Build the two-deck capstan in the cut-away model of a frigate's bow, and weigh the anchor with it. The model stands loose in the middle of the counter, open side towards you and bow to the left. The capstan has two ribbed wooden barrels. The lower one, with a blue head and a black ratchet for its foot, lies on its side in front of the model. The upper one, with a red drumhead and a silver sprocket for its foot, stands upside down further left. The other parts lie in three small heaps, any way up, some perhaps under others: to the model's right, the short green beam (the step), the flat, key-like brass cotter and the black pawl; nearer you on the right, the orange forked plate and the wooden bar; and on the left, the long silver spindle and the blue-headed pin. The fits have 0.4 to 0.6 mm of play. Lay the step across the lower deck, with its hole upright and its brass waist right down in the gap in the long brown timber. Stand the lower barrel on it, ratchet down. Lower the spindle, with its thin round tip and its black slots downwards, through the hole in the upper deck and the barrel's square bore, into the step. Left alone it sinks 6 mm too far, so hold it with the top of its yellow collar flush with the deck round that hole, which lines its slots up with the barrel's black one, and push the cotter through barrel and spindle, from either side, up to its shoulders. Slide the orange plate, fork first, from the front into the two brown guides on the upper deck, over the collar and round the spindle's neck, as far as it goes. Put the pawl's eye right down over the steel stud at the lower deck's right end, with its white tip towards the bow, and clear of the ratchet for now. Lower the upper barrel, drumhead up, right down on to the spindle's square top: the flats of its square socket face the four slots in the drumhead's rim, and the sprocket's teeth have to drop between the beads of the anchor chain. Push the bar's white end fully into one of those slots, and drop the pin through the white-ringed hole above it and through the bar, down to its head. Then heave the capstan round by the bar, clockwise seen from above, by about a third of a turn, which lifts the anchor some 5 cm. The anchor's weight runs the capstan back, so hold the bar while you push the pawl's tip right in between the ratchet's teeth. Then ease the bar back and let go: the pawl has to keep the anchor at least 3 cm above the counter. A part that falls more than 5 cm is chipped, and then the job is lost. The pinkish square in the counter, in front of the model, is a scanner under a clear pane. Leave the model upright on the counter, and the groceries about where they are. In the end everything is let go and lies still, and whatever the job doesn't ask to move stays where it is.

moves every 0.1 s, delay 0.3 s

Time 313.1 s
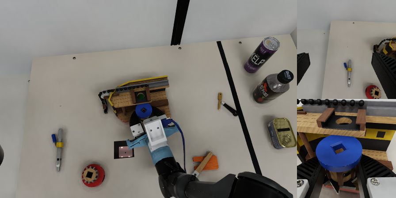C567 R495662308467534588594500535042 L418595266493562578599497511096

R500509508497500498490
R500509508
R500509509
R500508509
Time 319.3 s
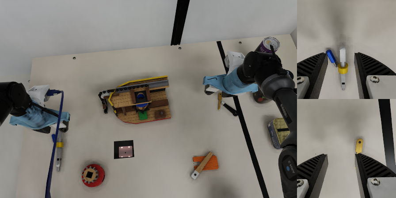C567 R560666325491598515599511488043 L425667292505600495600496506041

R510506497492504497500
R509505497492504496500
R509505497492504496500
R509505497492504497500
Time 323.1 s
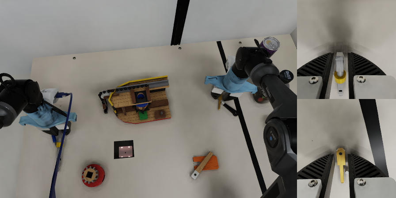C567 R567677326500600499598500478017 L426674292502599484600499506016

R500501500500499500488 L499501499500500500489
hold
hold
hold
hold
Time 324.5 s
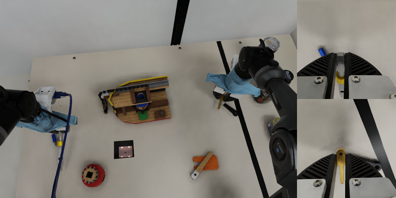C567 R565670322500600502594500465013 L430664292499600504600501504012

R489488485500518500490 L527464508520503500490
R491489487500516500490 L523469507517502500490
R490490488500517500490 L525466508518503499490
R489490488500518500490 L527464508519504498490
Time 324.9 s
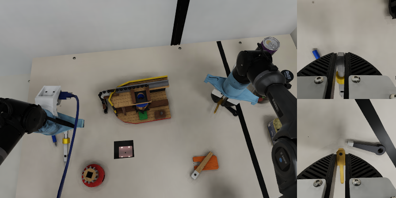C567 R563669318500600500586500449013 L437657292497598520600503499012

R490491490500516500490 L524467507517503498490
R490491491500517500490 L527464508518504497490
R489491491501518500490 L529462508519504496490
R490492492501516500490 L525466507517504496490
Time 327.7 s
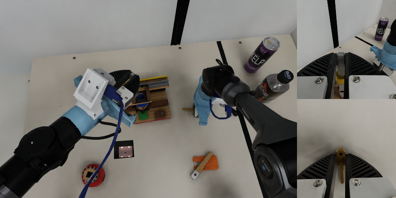C567 R543677314500600500490500401013 L492613313558531575579502439012

L503490506502500496490
L503491505503499496490
L503494505502499496490
L502496504502499497490
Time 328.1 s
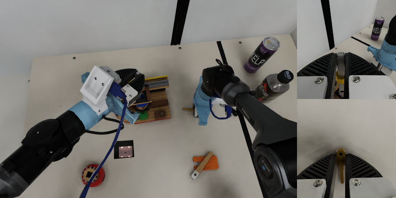C567 R543677314500600501489500401013 L495615315562530573576502435012

L502494504501499497490
L502490503501499497490
L502488503502500497490
L502487503502500497490
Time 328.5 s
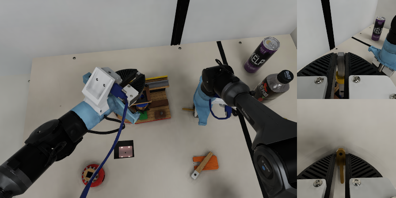C567 R543677314500600501488501401013 L495617316561529573576502435012

L502487503502500497490
L502488503501499497490
L501490502
L500493502
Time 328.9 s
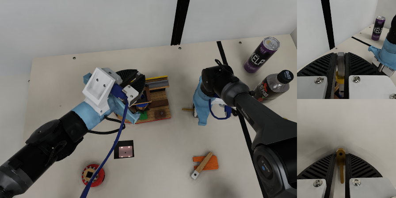C567 R543677313500600500489500401013 L495617316562529573576502435012

L500497501
hold
hold
hold
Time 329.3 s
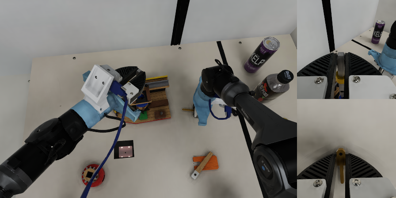C567 R543677313500600500489500401013 L495614317562527574577500436012

hold
R500499501500501500514
R500499501500501500514
R500490501500500500512
R500481501
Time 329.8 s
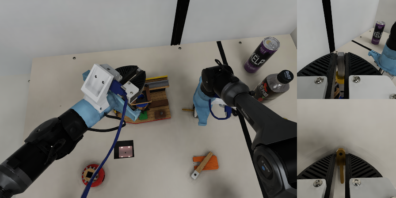C567 R543677313500600500489500401013 L495614317562527574577500436012

R500484501501477500500
R500488501501454500500
R499494501501435499500
R499496501501429499500
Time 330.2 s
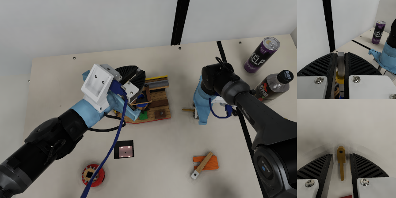C567 R543675313500600499490499400026 L495614317561527574577500436012

R500496502501427499500
R500496502502427499500
R500496502502427499500
R500497502502427499500
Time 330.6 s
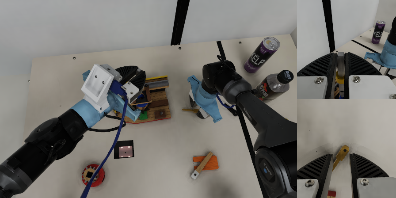C567 R543673313501600499553499415026 L495614317561527574577500436012

R500497502502427499500
R500497502502426499500
R500497502501426500500
R500497502501427500500
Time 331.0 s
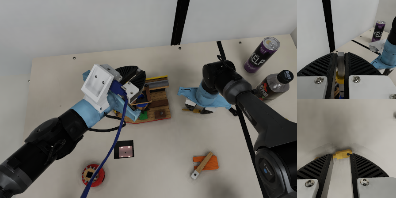C567 R543673312501600499598499479026 L495614317561527574577500436012

R499497502502427500500
R498497502502427500500
R499497502505447506500
R499496502507467513500
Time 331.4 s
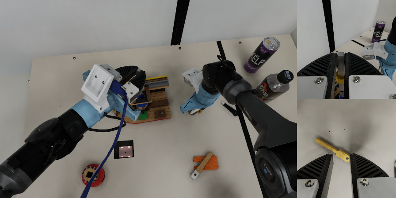C567 R544673312501600499582500557026 L495614317561527574577500436012

R500496502507482518500
R500496504508488521500
R499495504509489521500
R499495504509489521500
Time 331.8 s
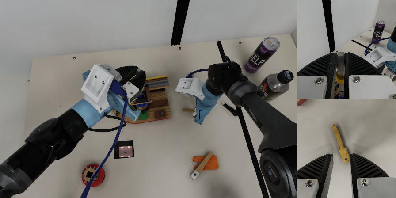C567 R545673311494600500537503593026 L495614317561527574577500436012

R499495504509490521500
R499495504509490521500
R500497503508491520500
R500501502507491519500
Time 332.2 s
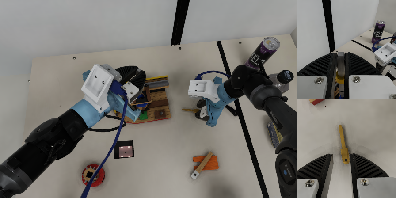C567 R545672311471596503524505597026 L495614317561527574577500436012

R498507499503494513500
R497509498501497508500
R497510498500500504500
R498510499
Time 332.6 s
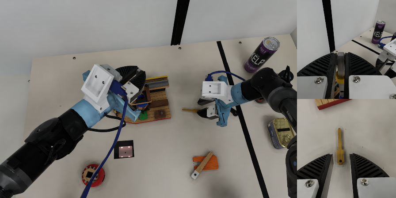C567 R546672313452587507513499599026 L495614317561527574577500436012

R500508500
R501507501
R501507502
R501506502500502501494
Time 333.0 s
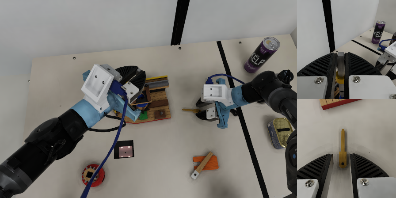C567 R545674312448585505510500600026 L495614317561527574577500436012

R501505502500503501494
R501503502
R501502503
R501502502
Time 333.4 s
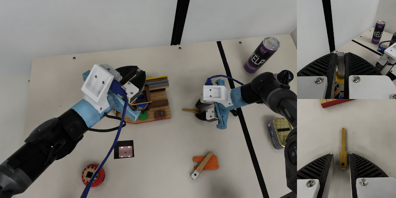C567 R545676312448585505510500600022 L495614317561527574577500436012

R501502502
R501502502501502501480
R501501501501501500480
R501501501501500500488
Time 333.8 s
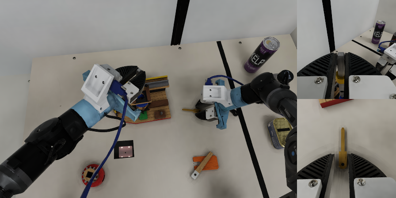C567 R545676312448585505511500599020 L495614317561527574577500436012

R501501500500500500489
R501501500500500500489
hold
hold
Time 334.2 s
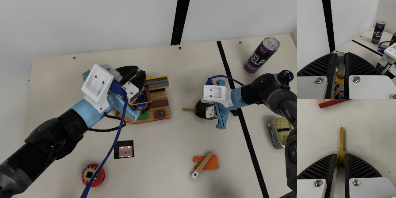C567 R545676312447585506512500599012 L495614317561527574577500436012

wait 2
R499487500
R498474500
R489463494502506503490
R479455487503511506490
R469455480504516510490
R463457479504519512490
R461458480504520512490
R461458481505521512490
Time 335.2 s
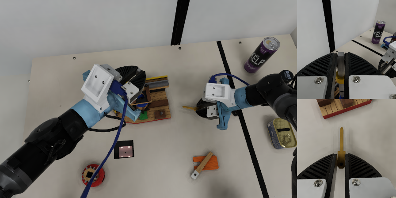C567 R543667310446583513520498598012 L495614317561527574577500436012

R462458481505521512490
R463458481505521513490
R464457482505522513490
R465457482505522513490
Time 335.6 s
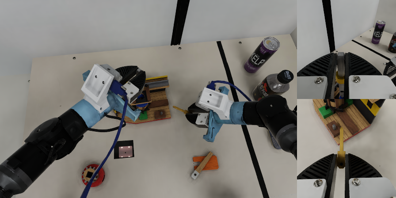C567 R532656303442576529541497591012 L495614317561527574577500436012

R476469488504515510490
R488481495502509506490
R497490499502503502490
R498493499
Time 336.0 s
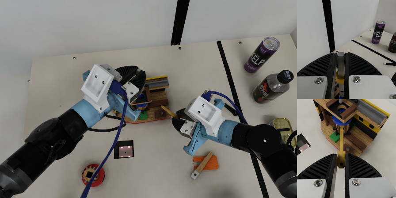C567 R520644296441567545560499580012 L495614317561527574577500436012

R498493499
R497493499
R498494499
R499496500
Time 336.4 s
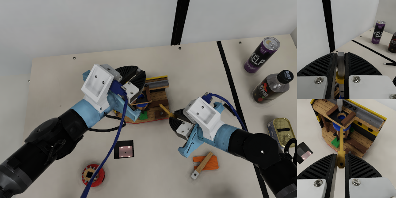C567 R519642295442565549565500576012 L495614317561527574577500436012

R499497500
R499498500
R499498501
hold
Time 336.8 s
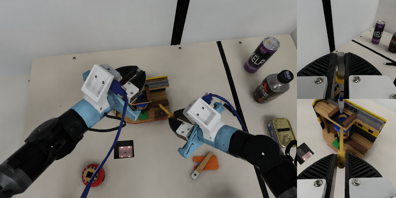C567 R518641295442564550565500576012 L495614317561527574577500436012

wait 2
L500502499
L501503499
L501509499
L501516499
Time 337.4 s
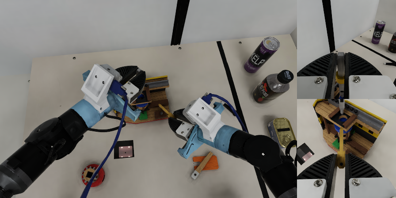C567 R518641295442564550564500576012 L495614317561527574577500436012

L500522499
L501525500
L501526500
L501525501
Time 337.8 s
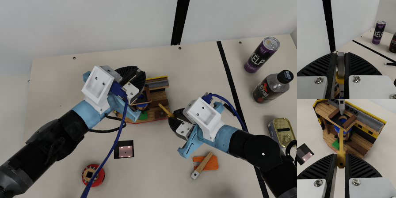C567 R518641295442564550564499576012 L495615317561526575577501436012

L500521501
L500516501
L500513500
L499513501
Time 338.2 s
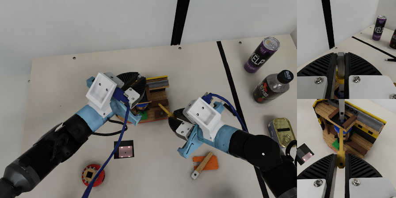C567 R518641295442564550564499576012 L495622316561527574577501436012

L499513501
L499514500
L499514500
L499514501
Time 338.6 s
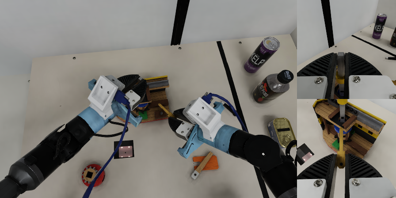C567 R518641295442564550564499576012 L496625316562527574577501436012

L499513501
L499513501
L498511500
L498508500
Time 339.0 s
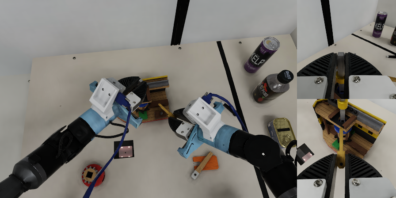C567 R518641295442564550564499576012 L496628316562527574576501436012

L498507501
L498506501
L498506501
L498506501
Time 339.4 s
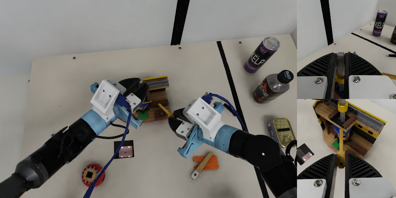C567 R518641295442564550564499576012 L496629316562527574576501435012

L498505500
L499503500
hold
hold
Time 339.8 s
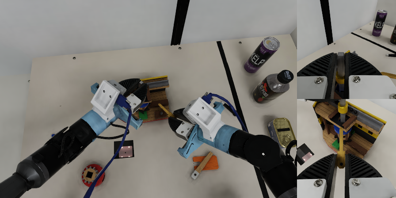C567 R518641295442564550564499576012 L496630316562527573576500435012

hold
L498500500502500499490
L496499500
L496498500503500498490
L497497499503500498490
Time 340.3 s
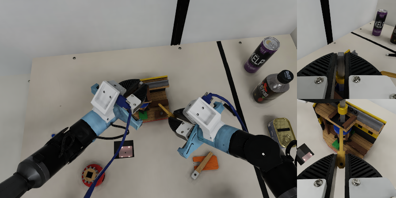C567 R518641295442564550564499576012 L496630316562527573576500435012

L499497499503500498490
L500498500
hold
hold
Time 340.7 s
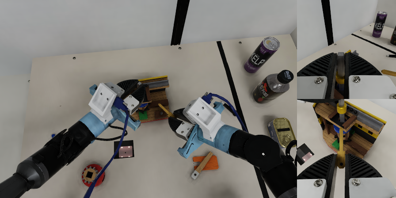C567 R518641295442564550564499576012 L495630316563524574576500435012

hold
hold
L499500499
L498500499
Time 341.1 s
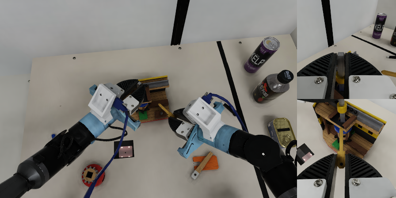C567 R518641295442564550564499576012 L495630316563523574576500435012

L498501499
L499502500
hold
L499502500
L499503500
L499504500
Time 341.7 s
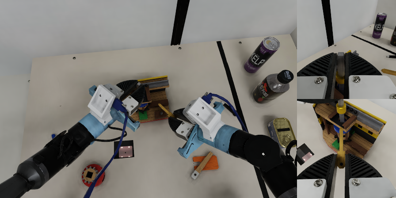C567 R518641295442564550564499576012 L495631316563523574576500435012

L500506500
L500507500
L500508500
L501508500
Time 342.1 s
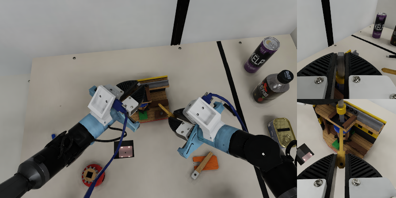C567 R518641295442564550564499576012 L494631316563522574576501435012

L501507500
L501508500
L501508499
L501508499
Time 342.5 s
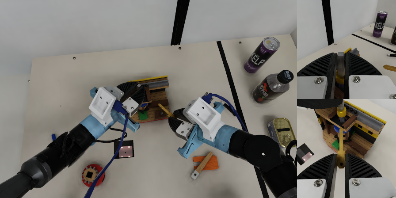C567 R518641295442564550564499576012 L494633316563522575576500435012

L501508499
L501509499
L501506499
L501504499
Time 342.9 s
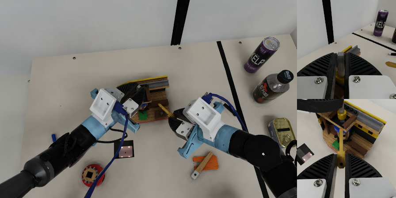C567 R518641295442564550564499576012 L494636316563522575577500436012

L501504499
L501504499
L501504499
L501504499
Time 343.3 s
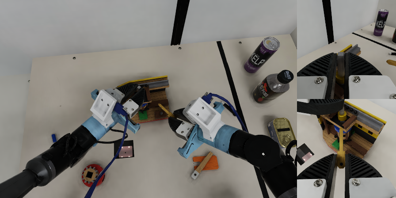C567 R518641295442564550564499576012 L494636316563522575577500436012

L501504499
L500503499
L500503499
L500503499
L500503499
L500503499
L500503499
L500502499
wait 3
L500501500
L500500499
L501501499
L501502499
L501502499
L501502499
L499503500
L498504501
L498503501
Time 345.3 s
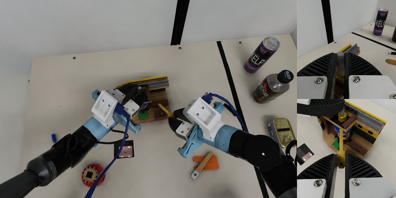C567 R518641295442564550564499576012 L495637316563522575576501436012

L498503501
L498503500
L499503500
L499503500
L499503500
L499503500
L499503500
L499503500
L499503500
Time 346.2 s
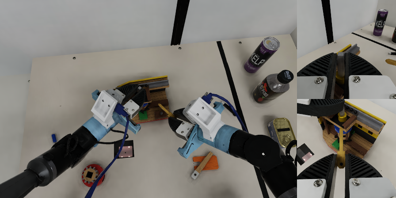C567 R518641295442564550564499576012 L495637316563521575576501436012

L499503500
L499502500
L499502500
L501502501498500501490
L503501501
L502503501
L502504500
L501501500
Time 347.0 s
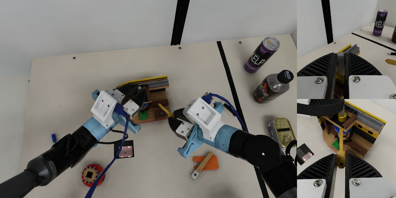C567 R518641295442564550564499576012 L495637316563521575576500435012

L501499500
L501498500
L501499500
L501499500
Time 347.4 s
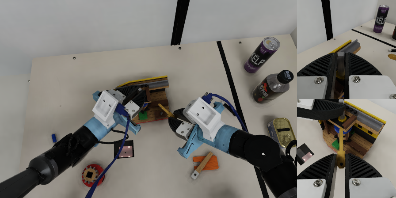C567 R518641295442564550564499576012 L495640316563524574576500435012

L501497500
L502495500
L501494500
L501493500
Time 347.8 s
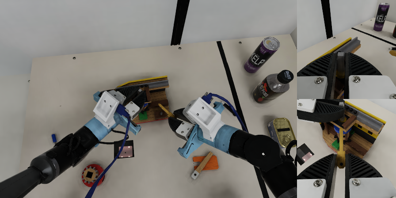C567 R518641295442564550564499576012 L495641316563525574576500435012

L501493501
L501492501
L501493501
L501493500
L501494500
L501494500
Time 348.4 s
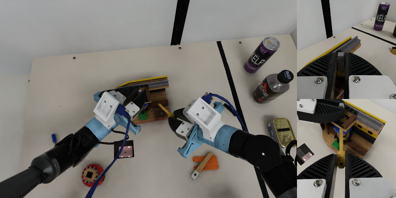C567 R518641295442564550564499576012 L495642316563525574576500435012

L501494500
L501495500
L501495500
L501495500
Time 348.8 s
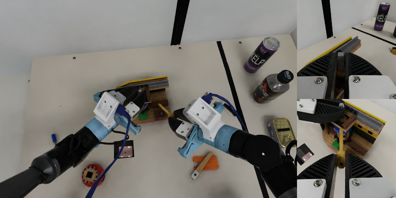C567 R518641295442564550564499576012 L495642316562525574576500436012

L501495500
L501495500
L501496500
L501496500
L501496500
L500496500
L500496501
L500497501
L501497500
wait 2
R499512490497500496490 L500498501
R497524480494500493490 L499498502
R497531475492500491490 L499498502
R497536489491500489490 L499497502
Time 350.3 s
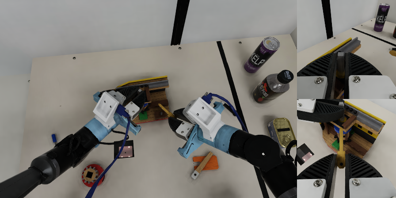C567 R518641295442564550564499576012 L495641316563524574576500436012

R495536505491500488490 L500497501
R494534515491500489490 L500497501
R494525521494501492490 L500497502
R494517522497501495490 L499497502
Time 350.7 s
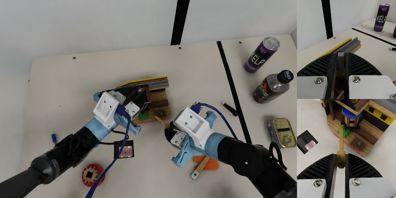C567 R516650289448574542563500578012 L495641316563524574576500436012

R494511521498500496490 L500497501
R495508517499500497490 L500498501
R497505511
R496503507
